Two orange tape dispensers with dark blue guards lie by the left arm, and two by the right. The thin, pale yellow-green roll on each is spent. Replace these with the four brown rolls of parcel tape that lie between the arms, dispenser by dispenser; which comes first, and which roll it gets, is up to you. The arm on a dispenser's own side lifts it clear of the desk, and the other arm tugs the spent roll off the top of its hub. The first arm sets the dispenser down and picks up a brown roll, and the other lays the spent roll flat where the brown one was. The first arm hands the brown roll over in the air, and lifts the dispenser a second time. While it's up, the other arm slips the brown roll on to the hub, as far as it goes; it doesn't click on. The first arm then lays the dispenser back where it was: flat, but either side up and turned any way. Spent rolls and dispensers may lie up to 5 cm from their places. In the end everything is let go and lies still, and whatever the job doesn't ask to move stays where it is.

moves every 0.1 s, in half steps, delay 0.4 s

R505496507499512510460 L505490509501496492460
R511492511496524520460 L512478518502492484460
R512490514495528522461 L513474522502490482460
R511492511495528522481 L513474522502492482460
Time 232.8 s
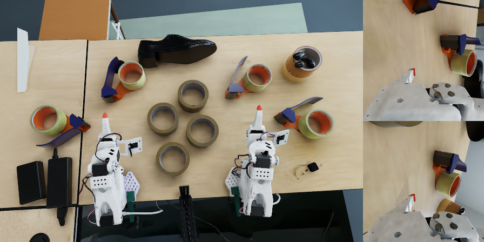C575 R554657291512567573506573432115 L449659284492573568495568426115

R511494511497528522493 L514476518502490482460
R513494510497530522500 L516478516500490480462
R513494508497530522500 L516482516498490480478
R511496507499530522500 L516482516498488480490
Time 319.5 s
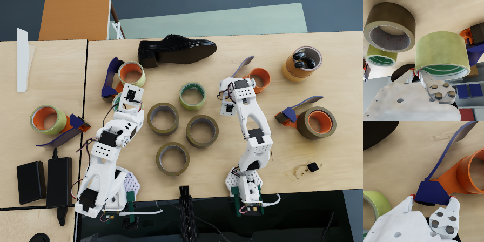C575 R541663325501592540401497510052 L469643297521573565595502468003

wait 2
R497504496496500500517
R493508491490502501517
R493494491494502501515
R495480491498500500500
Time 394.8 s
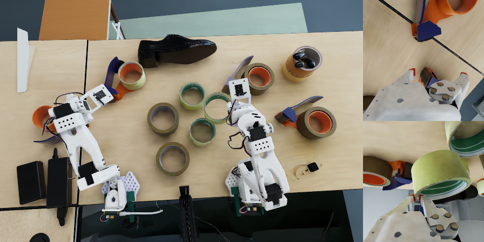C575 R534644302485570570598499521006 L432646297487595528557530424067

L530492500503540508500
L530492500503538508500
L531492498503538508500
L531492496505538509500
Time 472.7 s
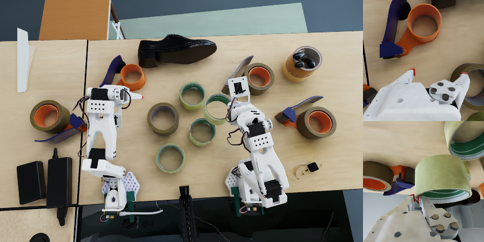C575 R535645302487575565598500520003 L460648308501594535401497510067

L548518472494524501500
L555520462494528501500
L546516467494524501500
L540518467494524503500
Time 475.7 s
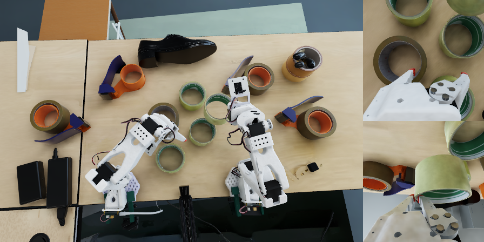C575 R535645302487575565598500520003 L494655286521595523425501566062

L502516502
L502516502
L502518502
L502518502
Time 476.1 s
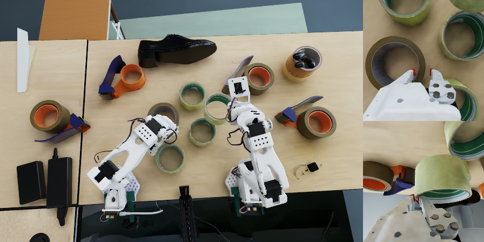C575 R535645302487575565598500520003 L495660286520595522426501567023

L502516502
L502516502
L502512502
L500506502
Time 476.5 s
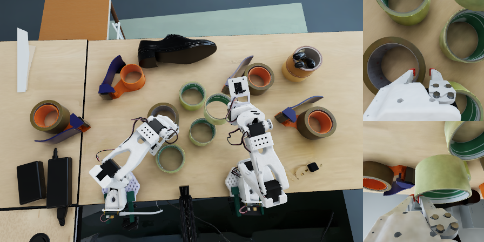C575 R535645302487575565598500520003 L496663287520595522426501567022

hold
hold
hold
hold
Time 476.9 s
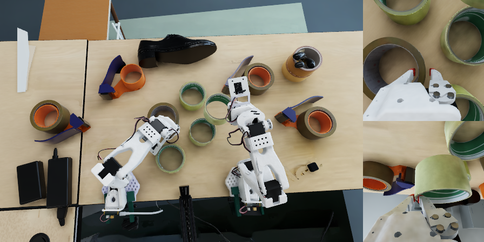C575 R535645302487575565598500520003 L496665287520596522426501567022

L504498498500500500477
L509496495498500500477
L506496497500500500488
L504500498500500500492
L504482500502500498493
L506466501502500496493
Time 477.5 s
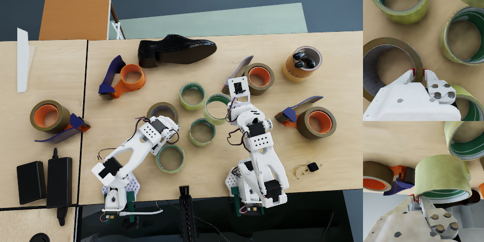C575 R535645302487575565598500520003 L497666287520596521426501567010

R477490505502490502498 L506440503
R456478511504482502498 L508420503505500495493
R463480510504484502498 L507436505507500493493
R455484509502482502498 L506448485505498491493
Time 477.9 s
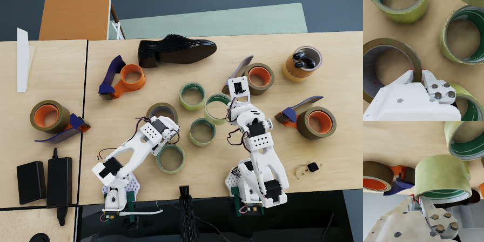C575 R535645302487575565598500520003 L496665286518596519426501567008

R436484510502476504498 L505448462501498490493
R442484509503478504498 L506450466503498488493
R443490507503480504498 L500464464501498492493
R429492503503476504498 L498474453497498494493
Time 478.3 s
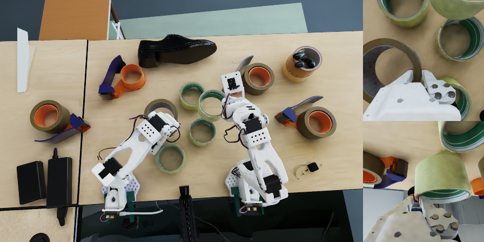C575 R529642304481573565596500528003 L496656285518597518425501566007

R423492503503474504498 L494476447497498494493
R428502499503474504498 L492484451497498494493
R426510493502474504498 L492490453497498494493
R425516489500476504498 L492492453495498493493
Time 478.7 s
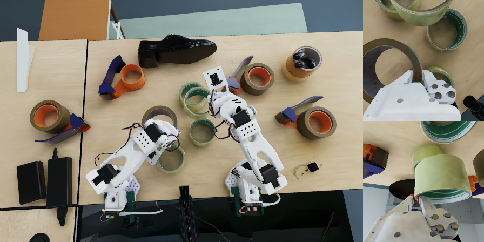C575 R515640306468573560589502545003 L497648276522596517424506565007

R453508492502486504498 L493492471
R459518489502486502498 L497492477501502492493
R449532486500482502498 L495494471499502488493
R446544479498482500498 L498492469500502486493
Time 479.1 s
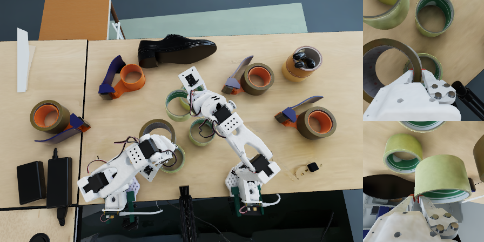C575 R502642305458572555582503558003 L495647267523596513423510563007

R471552488498490502498 L501494478500500486493
R493554495 L502492484502502486493
R498548496 L501492488501502488493
R499540494 L503492490501502488493
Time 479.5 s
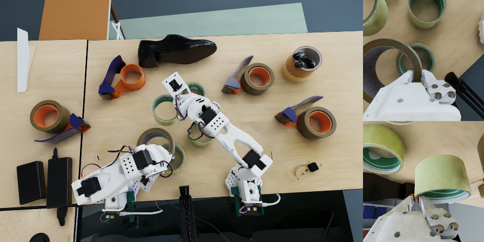C575 R492649303451572549574504567003 L494647260527596511424514563007

R497528496 L503492494501500490493
R496520498 L502492496501500494493
R494518497 L502494498
R497518496 L502494500
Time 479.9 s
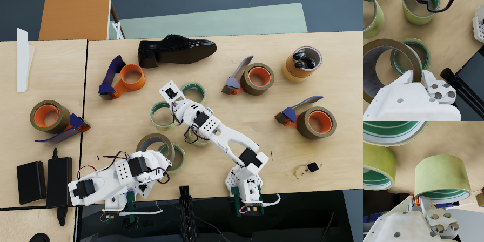C575 R491659303451572548573505568003 L494647258532594511425518564007

R497516496 L502494500
R495514495 L502494500
R495514495 L502494500
R495514495500498500498 L502496500
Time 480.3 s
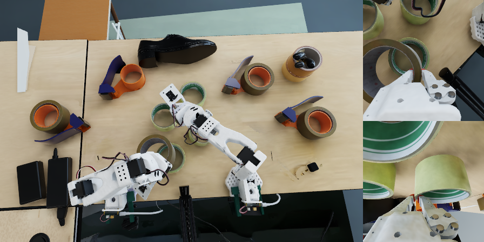C575 R491662303450572549573505568003 L494647257533594511426519564007

R497512496 L502496500
R497508496
R498508496
R497508494
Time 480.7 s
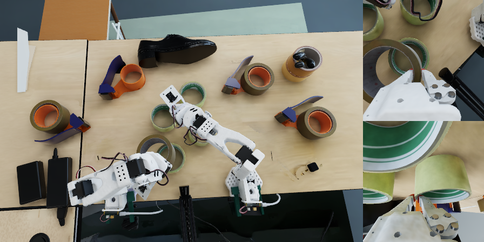C575 R491663303449570549573505568003 L494647257534593511426520564007

R497508494
R497508494
R498506496
R500506496
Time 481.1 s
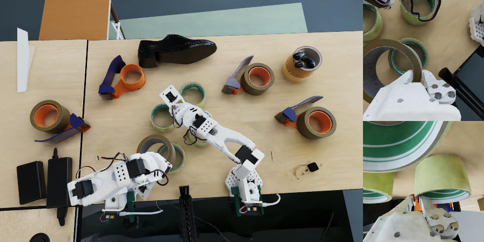C575 R490663304448570550573505568003 L494646257534593511426520564007

R498504496
R500504498
R500504498
R500504498
R500504498
R500504498
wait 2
R504498502502500498520 L502498504505514505493
R508494503502500498520 L503498510511528511493
R505480507504500500516 L505502511510534517493
R499458512507502505500 L503506506508534519493
R505434505507502507500 L507508509508534517493
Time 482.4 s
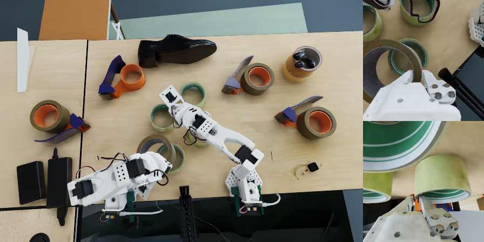C575 R490664303448570549572505569005 L495646257535593511428519567007

R512414497509502507500 L508508513508534515493
R510436501509502507500 L505506509505518509493
R512438497509500505500 L505504511503512504493
R523426491508498499500 L510504513505518505493
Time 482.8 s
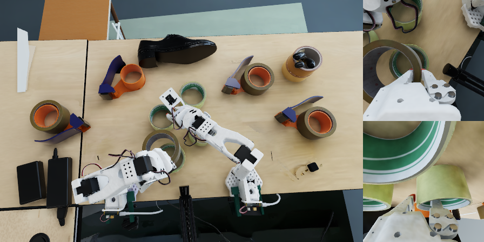C575 R492664301452575546572505569021 L497646258528595509449507586007

R523408491512496501500 L514504518508522503493
R517436496510498503500 L507504511504512502493
R522442489508498501500 L508502513504510500493
R537438478506496497500 L514502520508514499493
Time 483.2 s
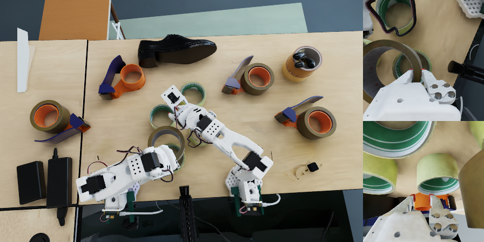C575 R494655299452575546572503570021 L498647259526596509460502592007

R540424473510494497500 L517504522510516497493
R528446485508498501500 L510504515506510499493
R533458480506496497500 L512500518506510499493
R549464466503492490500 L517498524511514495493
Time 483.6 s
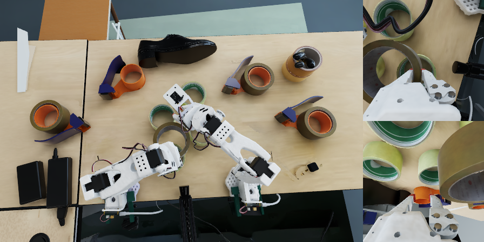C575 R498645295454577544569499573021 L500647261526596510472498596007

R537464474506496497500 L513498522509510495493
R512494499506500503500 L505500511
R498516514508500503500 L501502506
R498514514506500503500 L499500506
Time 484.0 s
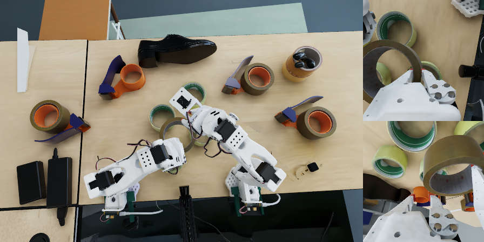C575 R504638289457580541564495577021 L503647265529595512482493598007

R503508510505502505500 L499500506
R505508509507504507500 L500502504
R507508507505504505500 L500502504
R505498507507502505500
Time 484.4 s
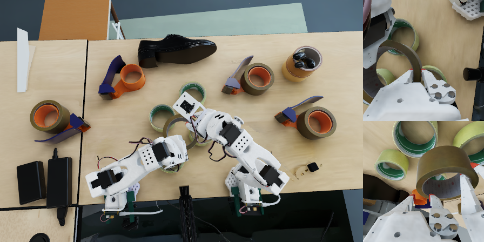C575 R506640287458581540562493578021 L504647266531594514485491598007

R505498507507502505500
R505498507505502505500
R505500507505504505500
R505500507505504507500
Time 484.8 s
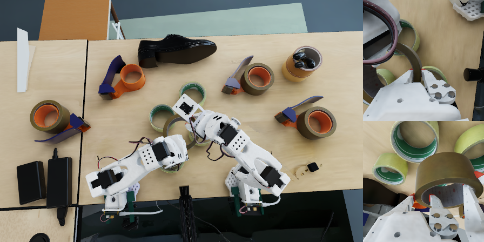C575 R506644288458581541562493578021 L504647266531594514484490598007

R505498507505502507500
R503492506505502505500
R503488504505502505500
R503484504507502507500
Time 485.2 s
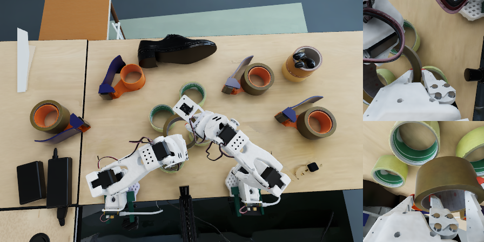C575 R506646288458581541562493578021 L504647267531594514484490598007

R503484506507502507500
R503486506505502505500
R501486506505502505500
R503488506505502505500
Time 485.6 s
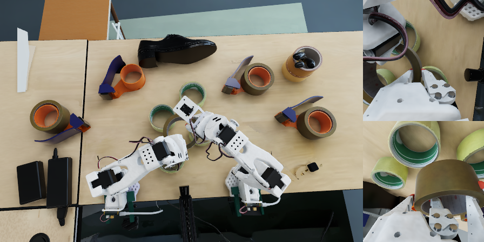C575 R506647288458581541562493578021 L504647267531594514484490598007

R503492504
R500496502
hold
hold
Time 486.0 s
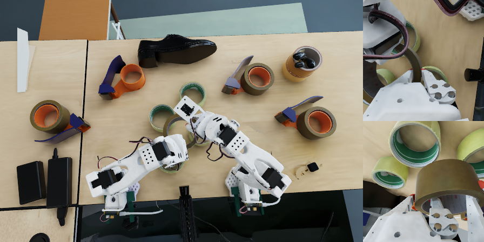C575 R506647288458580542563492578021 L504647267531594514484490598007

R496498498500498500479
R491498493500494500479
R489500491500492500487
R493500495500496500492
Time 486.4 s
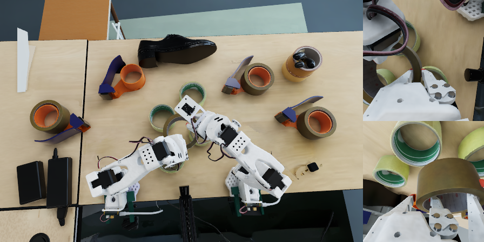C575 R507646289458580543563492577021 L504647267531594514484490598007

R496500498500498500493
R496500498500498500493
R496500498
R496498498
